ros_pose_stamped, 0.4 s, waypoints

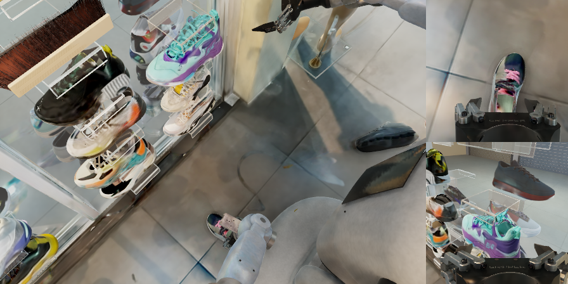R 546 -288 734, 73 51 -45, 60 -79 8, 103. L 271 82 114, 23 4 -97, 24 -97 2, 75. Camera 190 265 1355, 28 -31 -91, -75 -67 0
right_pose: {position: {x: 0.5456, y: -0.2876, z: 0.7342}, orientation: {x: -0.800, y: -0.290, z: -0.507, w: 0.136}}
right_gripper: {position: 0.1034}
left_pose: {position: {x: 0.2709, y: 0.0816, z: 0.1143}, orientation: {x: -0.985, y: -0.122, z: -0.119, w: 0.004}}
left_gripper: {position: 0.0752}

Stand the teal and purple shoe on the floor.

right_pose: {position: {x: 0.5766, y: -0.2717, z: 0.7230}, orientation: {x: -0.772, y: -0.485, z: -0.375, w: 0.168}}
left_pose: {position: {x: 0.2504, y: 0.1806, z: 0.2254}, orientation: {x: -0.986, y: -0.107, z: -0.029, w: -0.122}}
left_gripper: {position: 0.0757}
